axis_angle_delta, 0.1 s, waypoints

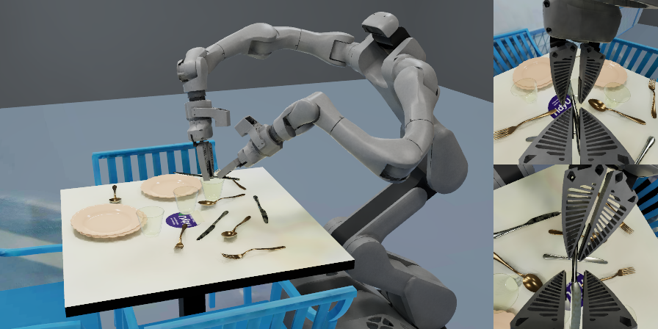R 586 -35 157, -5 26 -97, 57 80 19, 31. L 548 -6 168, 50 -57 -65, -75 -66 0, 10. Camera 1053 1629 822, -32 -88 -34, -94 34 0

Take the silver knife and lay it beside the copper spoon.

right position: 0.0 0.0 0.0; rotation: -0.80 -0.30 0.52 0.9; gripper: 0.0
left position: 0.0 -0.1 0.0; rotation: -0.69 0.58 0.43 0.2; gripper: 0.0
